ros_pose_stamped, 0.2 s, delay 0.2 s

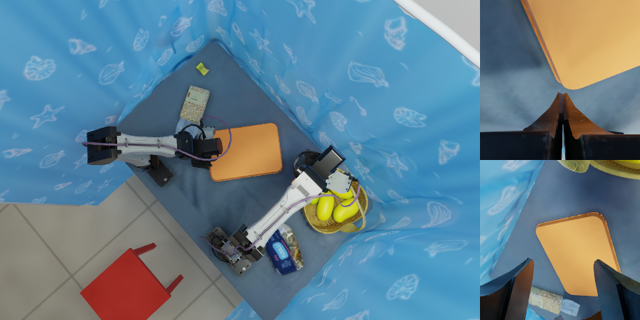R 402 -187 261, 41 -3 -91, -80 -50 -34, 59. L 161 62 58, 19 -17 -97, 62 -74 25, 0. Camera 137 -149 1356, 10 11 -99, 74 -67 0
right_pose: {position: {x: 0.4025, y: -0.1874, z: 0.2608}, orientation: {x: -0.845, y: 0.493, z: -0.187, w: 0.094}}
right_gripper: {position: 0.0593}
left_pose: {position: {x: 0.1614, y: 0.0624, z: 0.0579}, orientation: {x: 0.932, y: 0.339, z: 0.063, w: 0.112}}
left_gripper: {position: 0.0000}

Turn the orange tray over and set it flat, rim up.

right_pose: {position: {x: 0.4230, y: -0.1490, z: 0.2293}, orientation: {x: -0.865, y: 0.461, z: -0.181, w: 0.084}}
right_gripper: {position: 0.0605}
left_pose: {position: {x: 0.1656, y: 0.0937, z: 0.0534}, orientation: {x: 0.894, y: 0.416, z: 0.070, w: 0.149}}
